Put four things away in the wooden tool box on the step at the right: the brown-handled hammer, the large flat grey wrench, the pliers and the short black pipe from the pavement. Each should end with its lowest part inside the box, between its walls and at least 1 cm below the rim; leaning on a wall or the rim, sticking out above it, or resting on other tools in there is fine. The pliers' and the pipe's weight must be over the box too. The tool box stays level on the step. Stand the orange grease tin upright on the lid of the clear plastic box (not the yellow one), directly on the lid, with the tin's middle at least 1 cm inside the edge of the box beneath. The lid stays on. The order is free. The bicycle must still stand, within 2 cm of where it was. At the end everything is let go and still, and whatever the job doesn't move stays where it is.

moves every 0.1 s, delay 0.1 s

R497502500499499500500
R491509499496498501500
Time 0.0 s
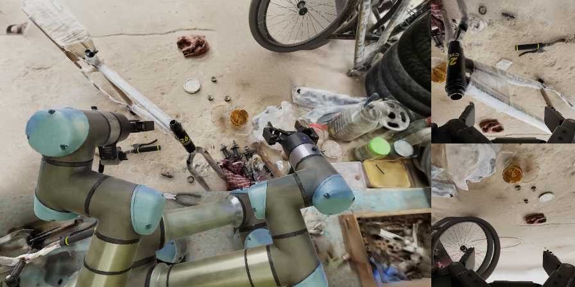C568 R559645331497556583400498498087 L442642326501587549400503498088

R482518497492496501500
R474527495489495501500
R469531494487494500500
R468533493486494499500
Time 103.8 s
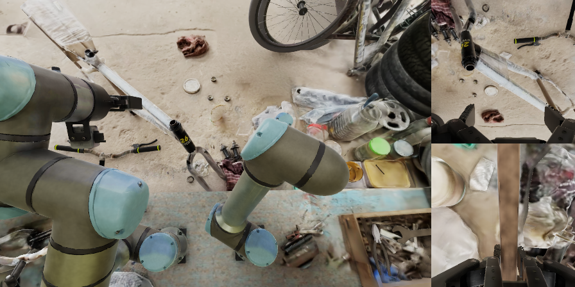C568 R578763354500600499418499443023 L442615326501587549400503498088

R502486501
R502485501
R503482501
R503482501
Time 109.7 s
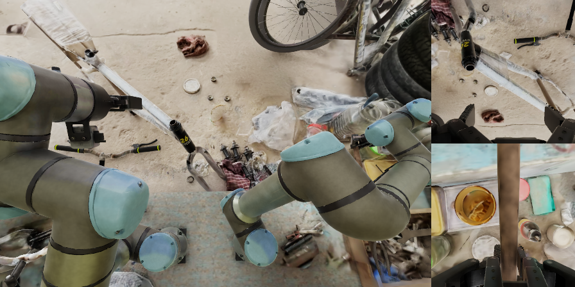C568 R666709334501600500401501513023 L442615326501587549400503498088

R604498435500531500490
R594502423500530501490
R597504403500534501490
R588503410500531500490
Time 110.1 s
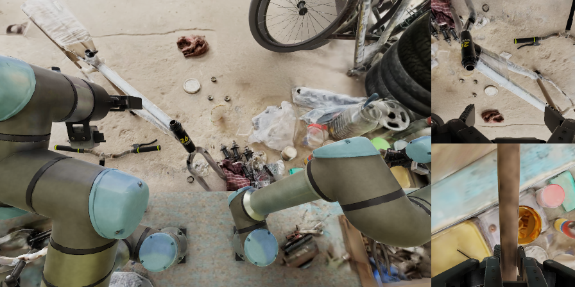C568 R702708308501600500413501550023 L442615326501587549400503498088

R572507405500529501490
R568508391500531501490
R562506401500528500490
R545509407500524501490
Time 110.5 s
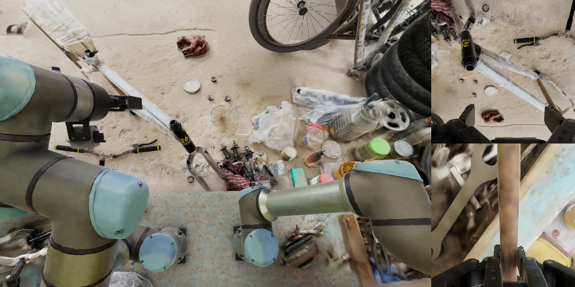C568 R731710269501600500441501581023 L442615326501587549400503498088

R537510406500524501490
R544509379500530500490
R526510409500522501490
R514507443500513501490
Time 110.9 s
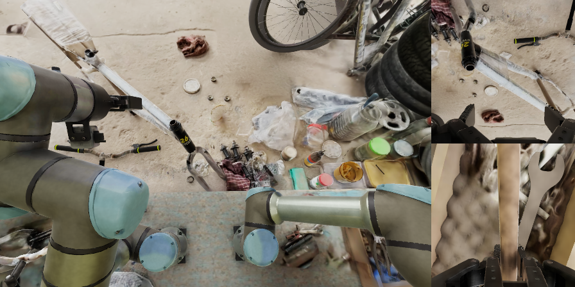C568 R745712233500600500469500595023 L442615326501587549400503498088

R506505475500505501490
R501503493
R500502499
hold
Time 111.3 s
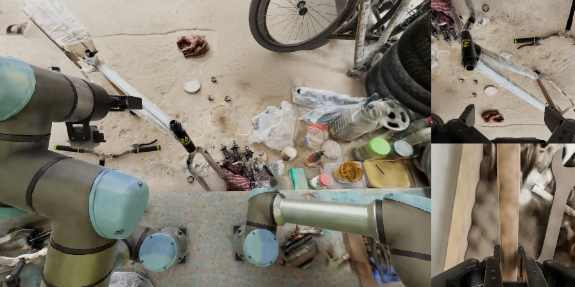C568 R747713223500600500476500597023 L442615326501587549400503498088

hold
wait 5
R500506500
R500512500
R500516500
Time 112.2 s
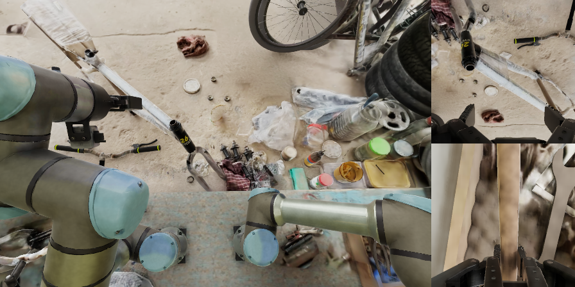C568 R747715223499600500476500597023 L442615326501587549400503498088

R500516500
R500514500
R500513500
R500511500
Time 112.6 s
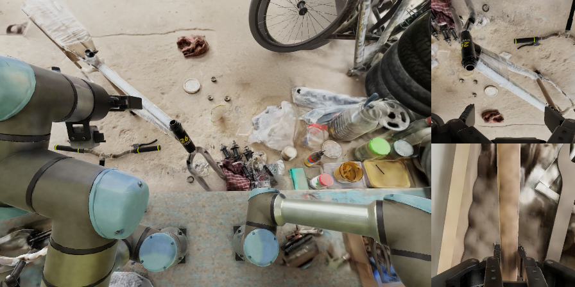C568 R747720223500600500476500597023 L442615326501587549400503498088

R500510500
R500509500
R499509500
R499509500
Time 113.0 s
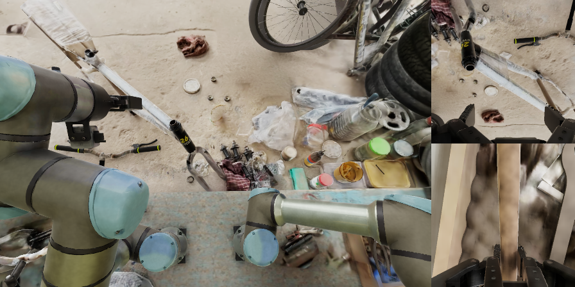C568 R747723223500600500476500597023 L442615326501587549400503498088

R499508500
R500507500
R500506500
R500506500
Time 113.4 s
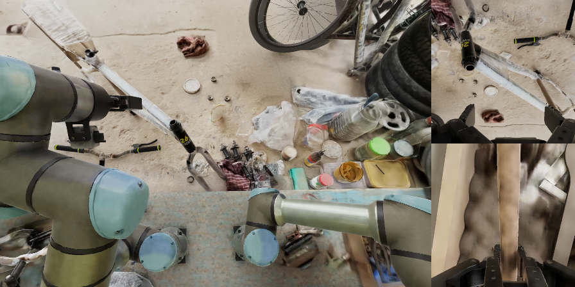C568 R747726223500600500476500597023 L442615326501587549400503498088

R500505500
R499505500
R499505500
R499505500
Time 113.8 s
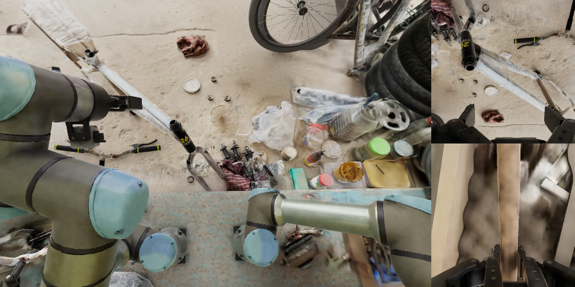C568 R747727223499600500476500597023 L442615326501587549400503498088

R500503500
R500504500
R500504500
R500504500
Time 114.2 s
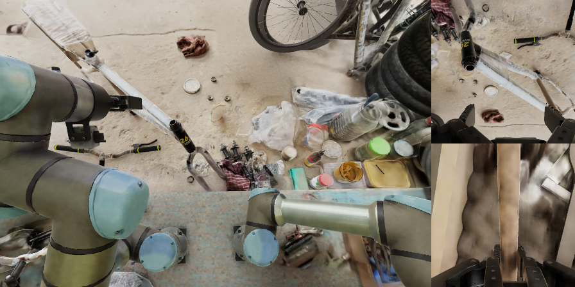C568 R747728223500600500476500597023 L442615326501587549400503498088

R500503500
R499504500
R499504500
R499504500
